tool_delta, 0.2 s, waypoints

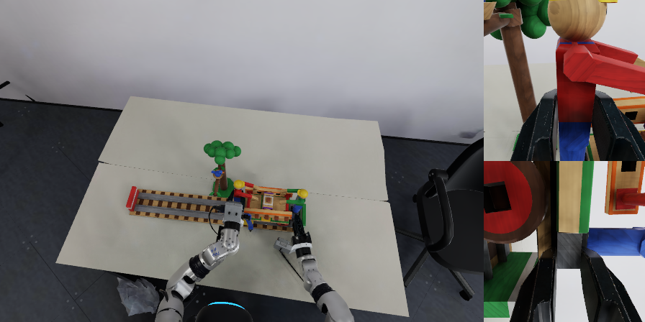R 201 1000 337, -11 2 99, -1 -100 2, 16. L 0 889 384, 14 3 99, 99 2 -14, 22. Camera 1073, 1 87 49, 100 -1 0

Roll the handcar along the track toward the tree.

R502498500501501500498 L512499500501503498494
